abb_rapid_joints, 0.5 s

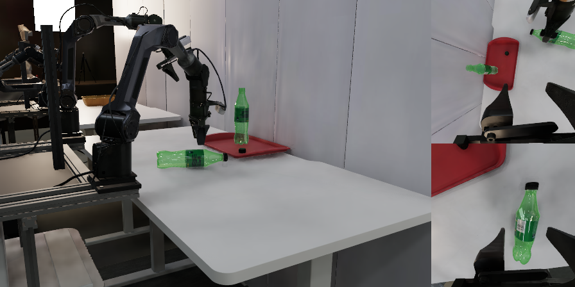R joints 33 119 -85 -2 56 54, 349 -82 100, 3 6 -100, -33 -94 -7, 83. L joints -15 97 -91 -15 59 77, 412 151 308, 41 -34 -84, -91 -13 -39, 76. Camera -284 -1280 379, 49 84 -22, 86 -50 0
T_ROB_R: MoveAbsJ [32.8,118.6,-84.7,-2.1,56.3,54.1], vmax, fine, tool0;
T_ROB_R: g_MoveTo 82.9;
T_ROB_L: MoveAbsJ [-14.7,97.1,-90.8,-15.0,58.8,77.1], vmax, fine, tool0;
T_ROB_L: g_MoveTo 76.4;

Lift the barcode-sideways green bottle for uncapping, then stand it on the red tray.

T_ROB_R: MoveAbsJ [33.3,117.9,-83.1,-2.6,58.0,56.4], vmax, fine, tool0;
T_ROB_R: g_MoveTo 84.0;
T_ROB_L: MoveAbsJ [-14.0,97.0,-92.4,-16.2,63.4,80.0], vmax, fine, tool0;
T_ROB_L: g_MoveTo 75.9;
